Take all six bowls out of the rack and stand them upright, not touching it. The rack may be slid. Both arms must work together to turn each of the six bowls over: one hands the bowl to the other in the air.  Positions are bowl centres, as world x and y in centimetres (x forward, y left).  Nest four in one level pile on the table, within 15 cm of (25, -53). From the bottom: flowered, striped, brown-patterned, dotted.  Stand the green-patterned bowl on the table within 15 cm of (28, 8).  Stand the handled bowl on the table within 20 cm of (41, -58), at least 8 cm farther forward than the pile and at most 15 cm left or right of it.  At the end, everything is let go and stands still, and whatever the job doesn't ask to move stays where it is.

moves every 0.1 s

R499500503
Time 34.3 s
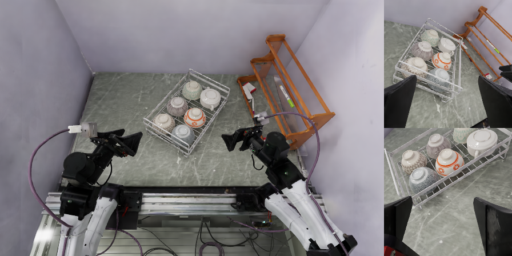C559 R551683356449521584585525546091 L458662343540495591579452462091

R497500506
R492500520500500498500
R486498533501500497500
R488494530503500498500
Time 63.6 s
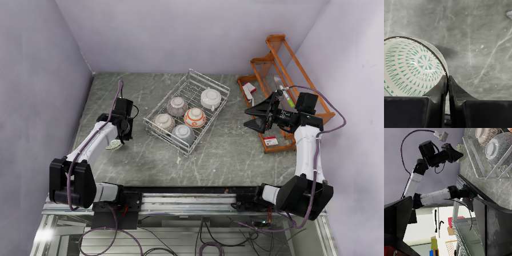C559 R560664362412518543523597506090 L435719366481589542598520501005

L494505490497500504497
L496504491497500503497
L497502494
L498500496
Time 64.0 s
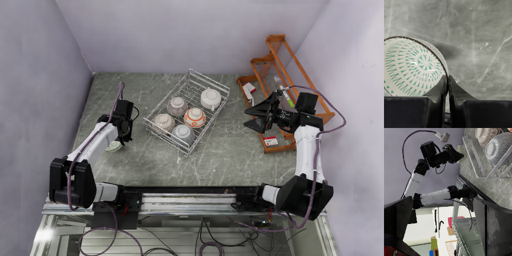C559 R560664362412518543523597507090 L434720365479589540597522501005

L499499496
L499502496
L499504496
L498512495497500502497
L498519496496500502497
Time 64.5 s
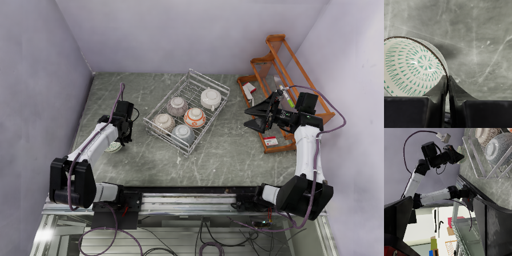C559 R560664362412518544523597507090 L433722363478590539597523501005

L498524498496500502497
L499526500497499502497
L499520502
L500515504
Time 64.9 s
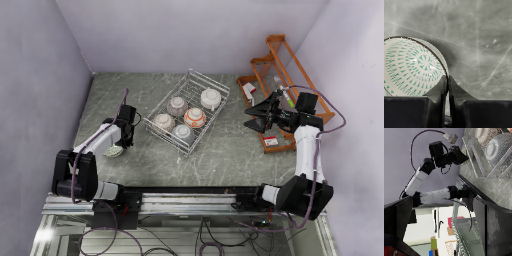C559 R560664362412518544523597507090 L433730362477591534597525500005

L500509505
L500506505
L500504504
L500504502
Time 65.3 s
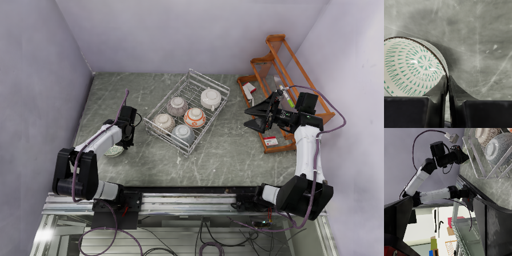C559 R560664362412518544523597507090 L433731363476590536597526500005

L501503500500500500514
L501503499500500500513
L501503499499500499511
L502504498
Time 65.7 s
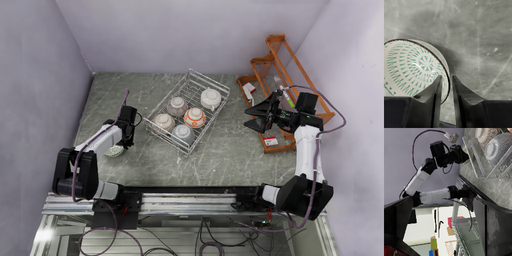C559 R560664362412518544523597507090 L432731364475589537596527501016

L502504497
L502504497
L502501497
L502499497
L503486497
L504474497
L508454499499500498508
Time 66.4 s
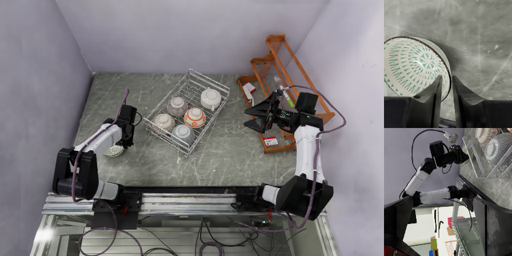C559 R560664362412518544523597507090 L432729364475590535596527500017

L512437502500500498508
L517426500500500498518
L519424496498499498513
L523430493497499498520
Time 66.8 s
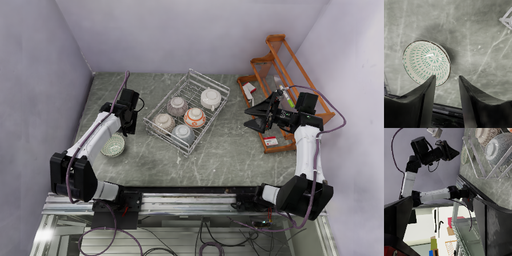C559 R560664362412518544523597507090 L437710369477588541597526500035

L525437492495499498512
L529458496495501498516
L531474501496503497508
L528486503498503496506
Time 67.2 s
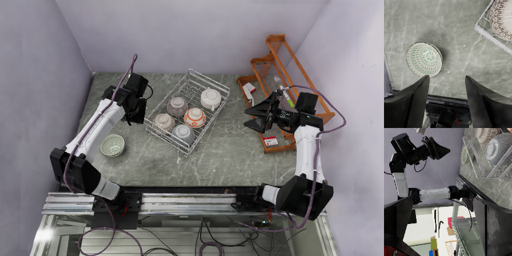C559 R560664362412518544523597507090 L448692372480587545597524496054

L531491509501505495505
L535492516505506493505
L540493522507507492500
L533493521507505492500
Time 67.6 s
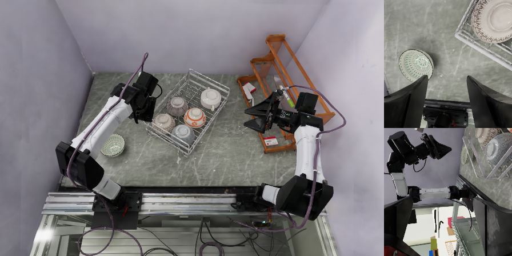C559 R560664362412518544523597507090 L457691376485586548597522490058

L536492526509506491505
L539491528510507489505
L546490532511509488500
L540490527509508489500
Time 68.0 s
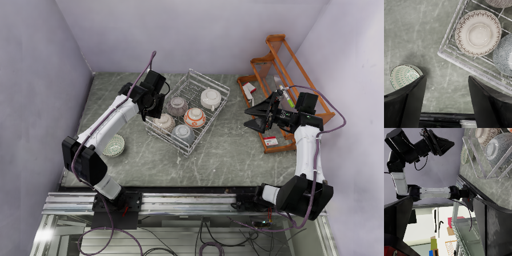C559 R560664362412518544523597507090 L464691381490583554597519487063

L542490528510508489505
L543489529510510489505
L549488532512511488500
L542488528510511489500
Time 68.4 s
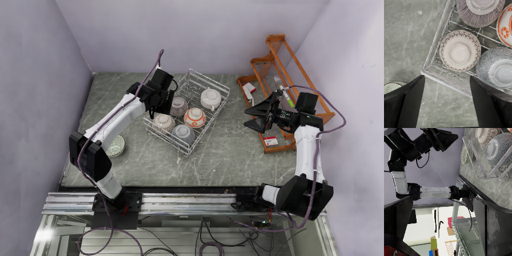C559 R560664362412518544523597507090 L474691388499579561597515483067

L543488528510511489505
L544486530511512489505
L550485533512513489500
L544486528510512490500
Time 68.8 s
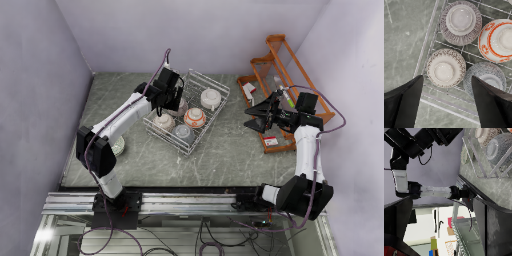C559 R560664362412518544523597507090 L485691396509574567597510476071

L545485528511512490505
L545484529511513489505
L550482533513514488500
L544483527511513489500
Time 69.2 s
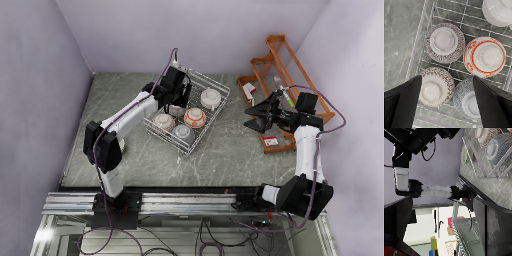C559 R560664362412518544523597507090 L495692403518568571595507470076

L546483527512513489505
L547481528512513489505
L553479532514514488500
L546480527512513490500
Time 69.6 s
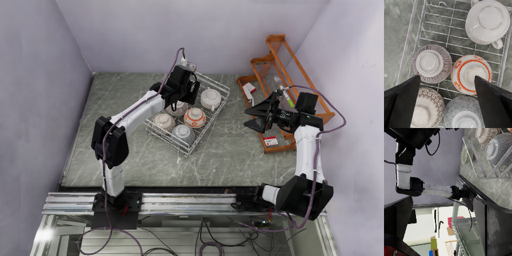C559 R560664362412518544523597507090 L505692411527561575593504463080

L545481526512513490505
L546479527513514490505
L551476531515515488500
L545478525513514490500
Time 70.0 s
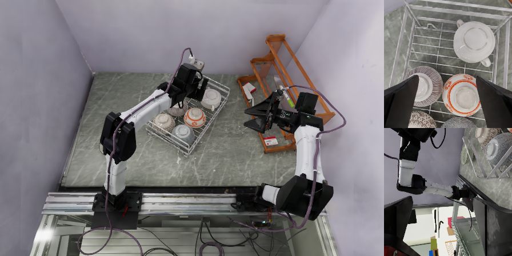C559 R560664362412518544523597507090 L515692418535553577590503457085

L546480524512514490500
L547479525513514490500
L552476529514515489500
L542479521512513490500
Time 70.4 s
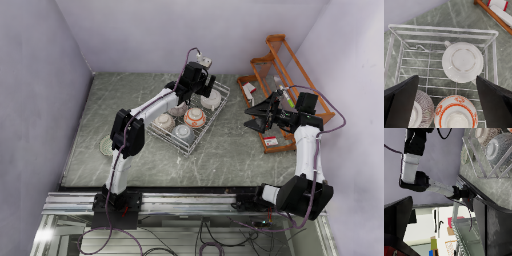C559 R560664362412518544523597507090 L526692426544545578587501451085

L539487518510513492507
L534491515509512493507
L535491517509512493505
L530490512507511494500
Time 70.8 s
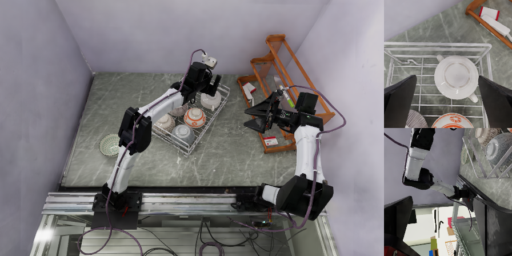C559 R560664362412518544523597507090 L532695431549540577584501446091

L524493507505510495500
L520492504504508496500
L518491503504508496500
L517492503504507496500
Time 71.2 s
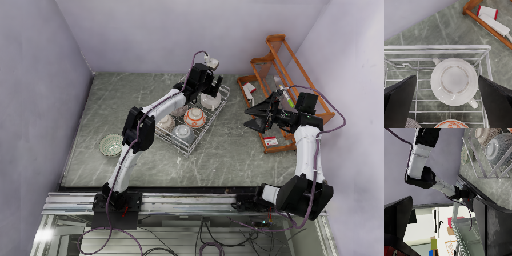C559 R560664362412518544523597507090 L535698432551541576583501444091

L516494502504507497500
L515493502504507497500
L515493502504507497500
L515493502503507497500
